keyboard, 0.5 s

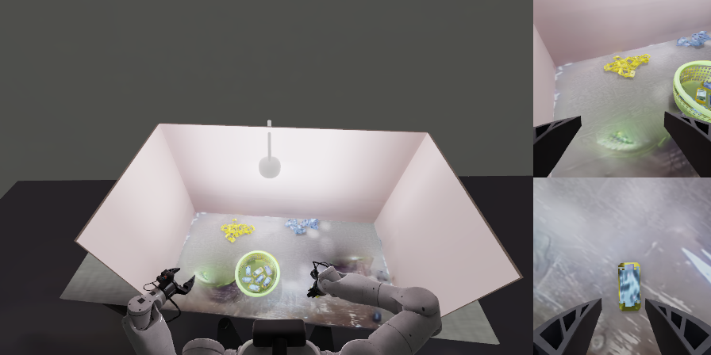R 218 1260 393, -11 98 18, 87 0 50, 41. L -395 1093 421, 32 56 76, 92 3 -40, 90. Camera 1322, -2 73 68, 100 2 0

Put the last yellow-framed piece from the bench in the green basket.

R> d8 f8 s2
